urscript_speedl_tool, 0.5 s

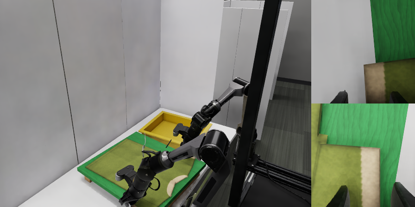R 139 755 1033, -30 93 22, 46 -7 88, 29. L -95 762 710, -31 93 21, 69 7 72, 29. Camera 866, 0 43 90, 100 0 0

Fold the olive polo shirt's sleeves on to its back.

speedl(in_tool([0.000, 0.001, 0.018, 0.00, 0.00, 0.00]), a=5) # right
rq_move(179) # right
speedl(in_tool([0.000, -0.001, 0.011, 0.00, 0.00, 0.00]), a=5) # left
rq_move(177) # left
